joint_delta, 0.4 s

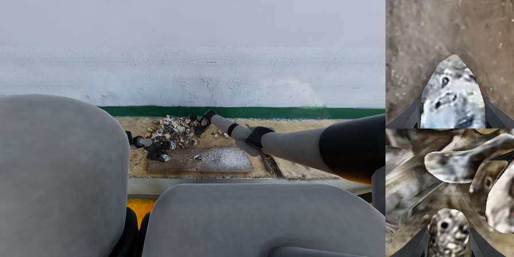R joints -34 -3 -38 -55 7 50 -21, 608 23 15, 30 30 -90, 73 -69 1, 30. L joints -47 65 -77 -89 11 -11 -47, 388 227 38, -8 -49 -87, -99 12 2, 43. Torso joints 347. Base. Camera 66 60 612, 70 0 -72, 0 -100 0

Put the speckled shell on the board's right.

R500500500500500500500470 L504496501504498497502515 B500500500
